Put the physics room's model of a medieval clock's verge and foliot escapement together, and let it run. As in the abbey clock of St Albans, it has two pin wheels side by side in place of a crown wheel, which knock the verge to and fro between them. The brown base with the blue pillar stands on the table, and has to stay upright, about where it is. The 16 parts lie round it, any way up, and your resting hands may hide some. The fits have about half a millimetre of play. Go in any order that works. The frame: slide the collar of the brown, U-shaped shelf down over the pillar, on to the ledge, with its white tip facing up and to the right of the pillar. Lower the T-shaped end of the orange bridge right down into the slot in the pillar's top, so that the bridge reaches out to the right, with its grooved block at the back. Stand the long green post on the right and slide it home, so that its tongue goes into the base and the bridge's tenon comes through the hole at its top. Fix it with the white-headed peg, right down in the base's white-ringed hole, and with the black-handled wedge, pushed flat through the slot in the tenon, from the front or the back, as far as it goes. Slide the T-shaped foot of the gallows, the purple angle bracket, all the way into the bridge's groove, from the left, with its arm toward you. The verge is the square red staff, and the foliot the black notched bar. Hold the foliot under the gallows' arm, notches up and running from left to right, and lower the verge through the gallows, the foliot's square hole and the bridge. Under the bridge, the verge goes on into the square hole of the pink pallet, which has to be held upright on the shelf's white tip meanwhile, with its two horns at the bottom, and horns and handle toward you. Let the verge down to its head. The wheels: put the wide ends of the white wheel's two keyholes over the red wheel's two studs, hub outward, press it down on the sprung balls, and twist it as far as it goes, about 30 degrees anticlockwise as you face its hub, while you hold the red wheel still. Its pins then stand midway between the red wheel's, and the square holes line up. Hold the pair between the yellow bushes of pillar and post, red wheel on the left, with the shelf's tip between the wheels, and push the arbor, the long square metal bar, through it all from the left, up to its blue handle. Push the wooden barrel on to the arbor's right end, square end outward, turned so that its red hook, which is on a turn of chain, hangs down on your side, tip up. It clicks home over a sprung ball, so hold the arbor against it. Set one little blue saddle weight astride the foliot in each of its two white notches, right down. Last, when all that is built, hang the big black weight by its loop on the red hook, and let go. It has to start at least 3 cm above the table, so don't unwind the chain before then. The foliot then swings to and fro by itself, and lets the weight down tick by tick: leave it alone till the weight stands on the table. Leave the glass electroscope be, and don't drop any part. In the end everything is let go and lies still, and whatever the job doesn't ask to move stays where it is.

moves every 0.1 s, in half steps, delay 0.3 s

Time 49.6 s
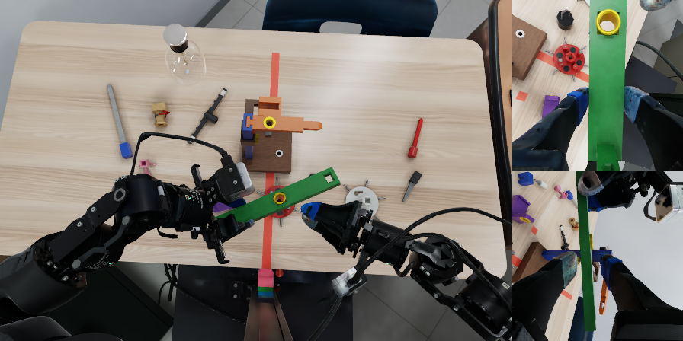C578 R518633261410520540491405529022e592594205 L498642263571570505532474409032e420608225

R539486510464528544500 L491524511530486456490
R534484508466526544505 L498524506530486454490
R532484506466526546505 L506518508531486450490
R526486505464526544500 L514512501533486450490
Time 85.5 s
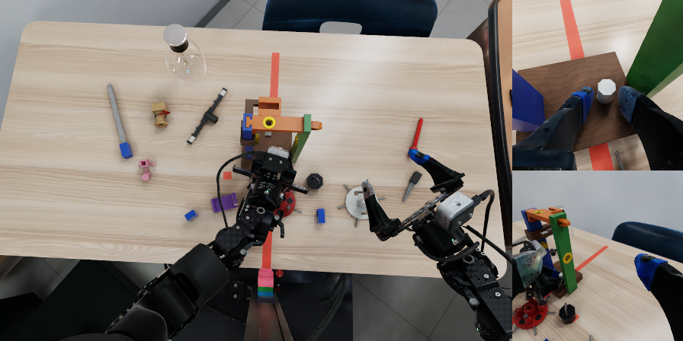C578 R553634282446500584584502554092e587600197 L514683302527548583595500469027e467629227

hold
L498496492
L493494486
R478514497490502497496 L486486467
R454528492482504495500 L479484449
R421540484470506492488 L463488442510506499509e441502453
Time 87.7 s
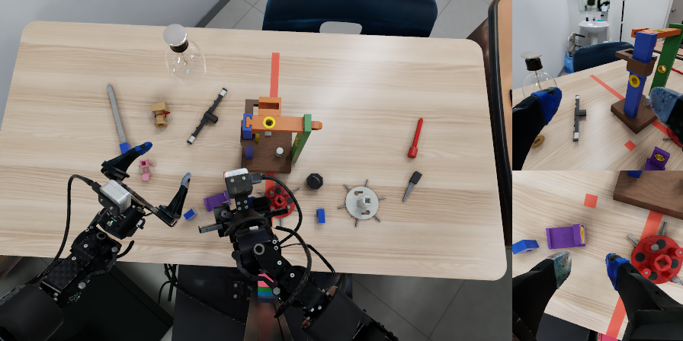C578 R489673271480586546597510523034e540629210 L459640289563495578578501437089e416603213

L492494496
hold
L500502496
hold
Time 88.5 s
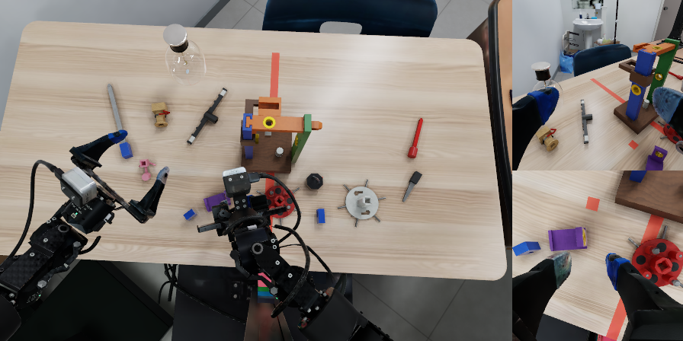C578 R488673272479586547596510525034e538629210 L455633289565498576576502435092e412595214

hold
R494502500500496498500
R488502503500494498500
R484500505500492500500
R482498507500490500500
R482498505500488500500
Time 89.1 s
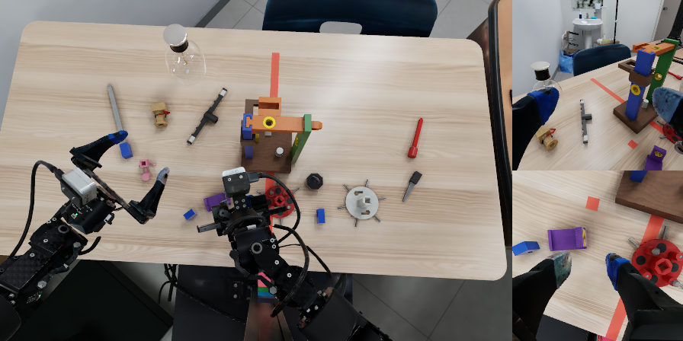C578 R488673272480586546596509525034e538629210 L455633289565498576576501435092e412595213

R484498505500490500500
R490498503
R494498502
R496498500
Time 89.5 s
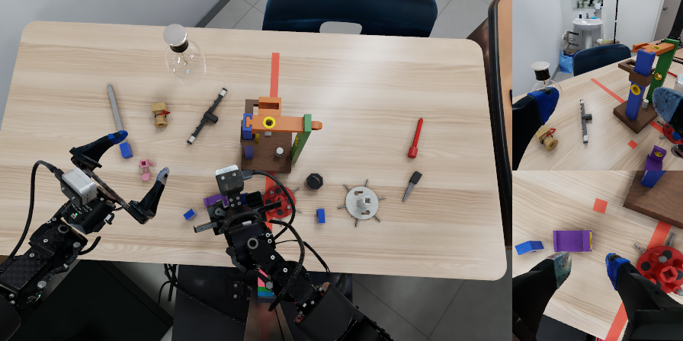C578 R486674272477587544595509531034e537629212 L455633289565498576576501435092e412595213

R496498500
R496496500
R496496500
R496498500
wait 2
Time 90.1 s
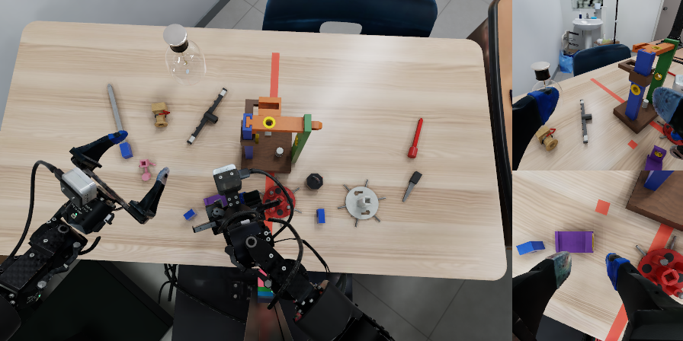C578 R485674272477587544594509532034e537629212 L455633289565498576576501435092e412595213

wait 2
R498516506
R497530510
R499530510
R501524510500502500500
R501522510
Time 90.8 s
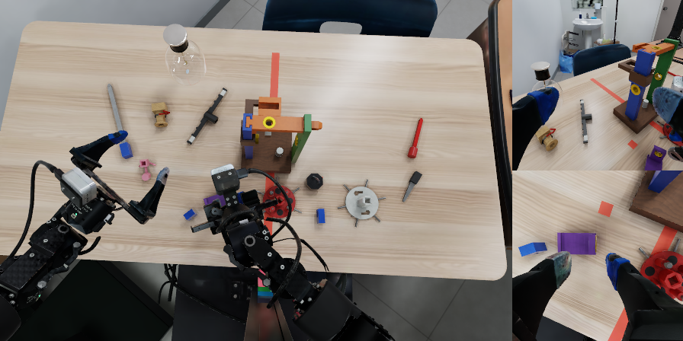C578 R483676273476586544594509534034e536629213 L455633289565498576576501435092e412595213

R502522506e505500514
R502516506e507500516
R502514508
R504518506
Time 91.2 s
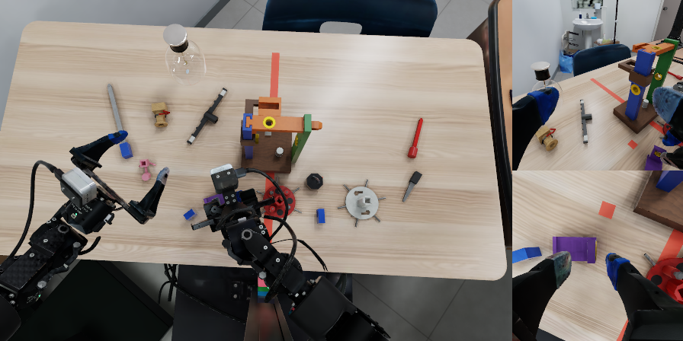C578 R483680274475586544594510533034e535629214 L455633289565498576576501435092e412595213

R502518504
R500512504
R500506504502502500467
R502502502502502500467
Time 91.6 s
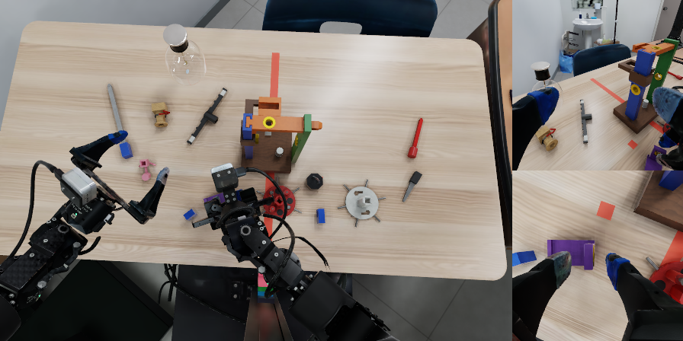C578 R482683275476586544594509533034e535629216 L455633289565498576576501435092e412595213

R502502500500502500481e508500508
R504502500498500500493e508500508
R504502502502498498493
R506502502502502498493
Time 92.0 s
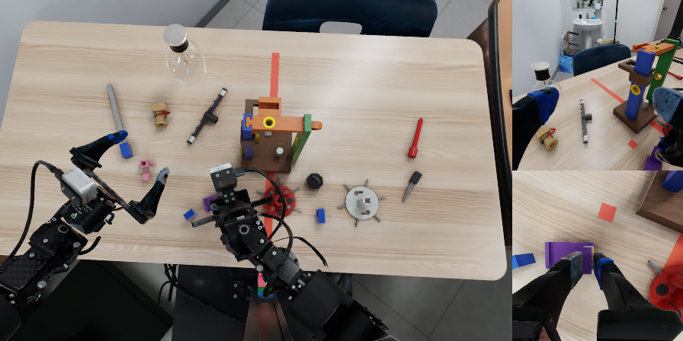C578 R481684275475586544594511532009e535629217 L455633289565498576576501435092e412595213

R504502500
hold
hold
hold
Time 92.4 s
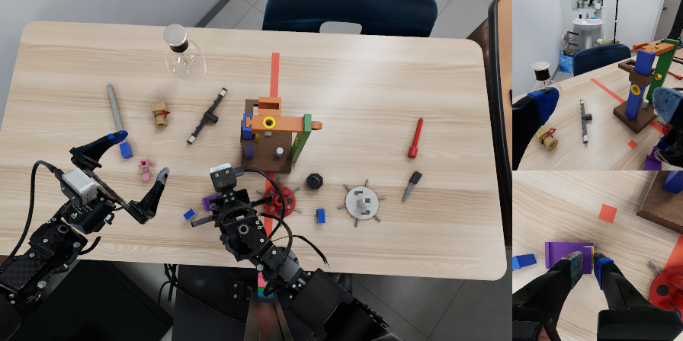C578 R482683276476586545594509533009e535629217 L455633289565498576576501435092e412595213

R502476496
R504450494
R504424498504492504493
R506416500504484506493
R520404509502464508493
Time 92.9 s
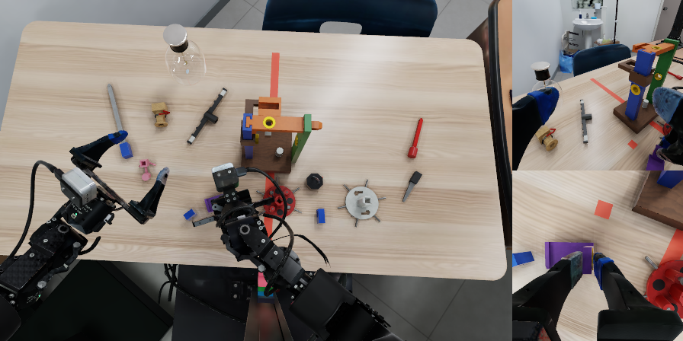C578 R483680275477587544595509531009e537629218 L455633289565498576576501435092e412595213

R529390519505448510493
R544378532509440512493
R546376536509438512493
R546376542520440507493
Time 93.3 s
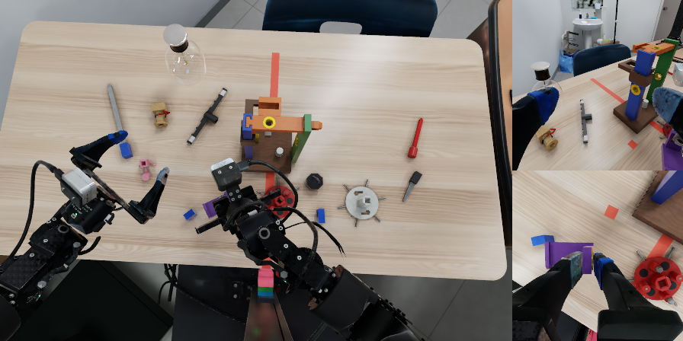C578 R485666273466586537586514548009e545628220 L455633289565498576576501435092e412595213

R542376546530442506493
R532386546542448504493e565438565
R529392551554454501493e565434557
R520406545562460495493
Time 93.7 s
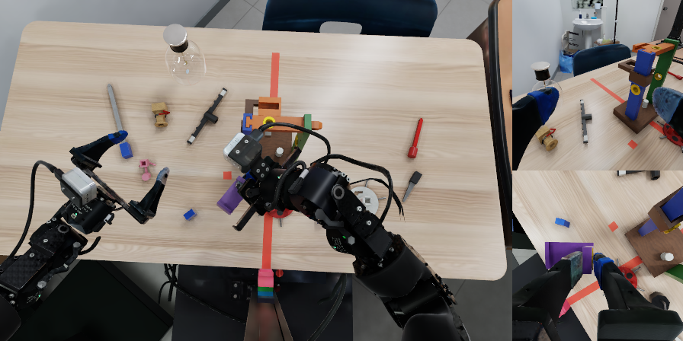C578 R493641277443580519549515586009e559621232 L455633289565498576576501435092e412595213

R512416541564468497493
R504432532556476499493
R503446526548482500493e530472504
R499454522544486500493e530472502
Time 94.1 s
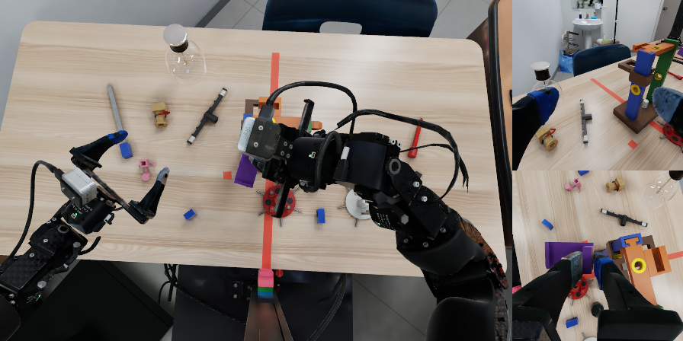C578 R497623286436570531523479595009e568612240 L455633289565498576576501435092e412595213

R501464520542486496493
R497464518542486498493
R497464518544488500493
R493462520554488499493e524482493
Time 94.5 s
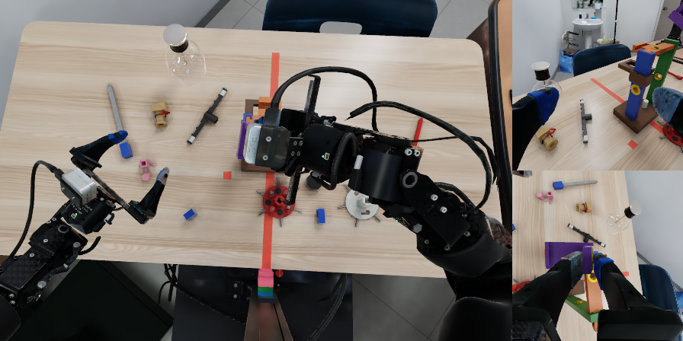C578 R497614291433559544515453587009e572608240 L455633289565498576576501435092e412595213

R491464524562486499493e528476493
R487482525566492491493
R483494527566498491493
R471540520556512489493
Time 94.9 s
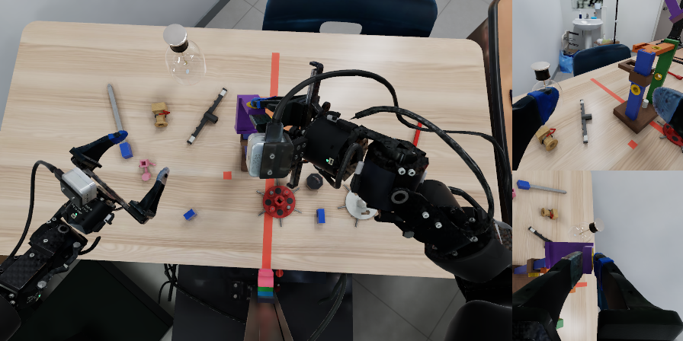C578 R496606296428540557509424565009e575607239 L455633289565498576576501435092e412595213

R463580514550526489493
R454604498534530492493
R456608492522530493493
R474582491514522495493
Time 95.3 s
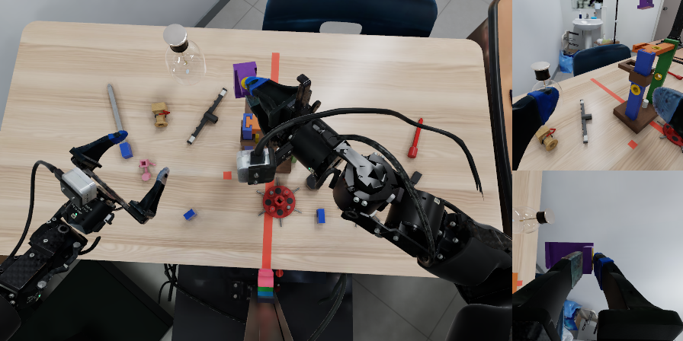C578 R494605303435513575504402520009e574609237 L455633289565498576576501435092e412595213

R491560490508514498493
R514532493504508500493e495516474
R524520495e511506473
R520506497
